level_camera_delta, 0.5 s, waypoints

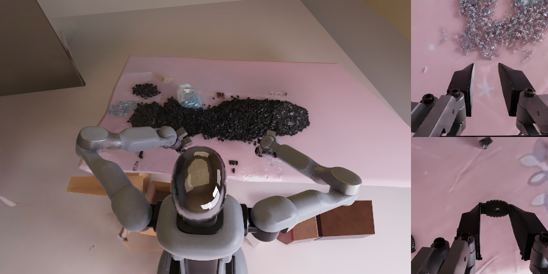R 331 1201 676, 7 95 31, 95 3 -31, 29. L -118 1201 686, 28 94 17, 55 -1 -84, 27. Camera 1273, 0 83 56, 100 0 0

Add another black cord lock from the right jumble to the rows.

R466502482494431501494 L362501509494451507499
